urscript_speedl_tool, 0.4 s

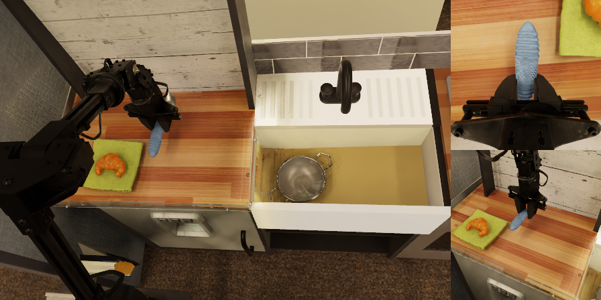R -235 650 364, 1 100 -1, -99 1 16, 20. Camera 700, -15 90 41, 99 17 0

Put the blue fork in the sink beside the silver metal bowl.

speedl(in_tool([-0.002, -0.001, -0.001, 0.00, 0.00, 0.00]), a=5)
rq_move(234)
